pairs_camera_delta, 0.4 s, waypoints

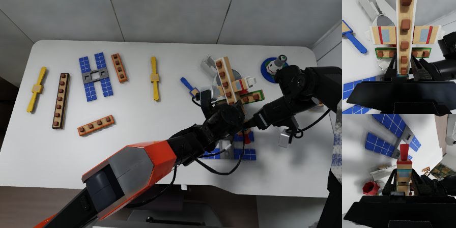R 230 36 616, -56 41 72, -66 31 -68, 31. L 195 -33 607, 56 -53 64, 67 -17 -72, 31. Camera 690, 0 -32 -95

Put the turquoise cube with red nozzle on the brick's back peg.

R: position x=-2 y=-6 z=+0 rotation rx=+0.2 ry=+0.4 rz=-0.4 grip=-31 | L: rotation rx=+0.2 ry=-0.2 rz=-0.1 grip=-31
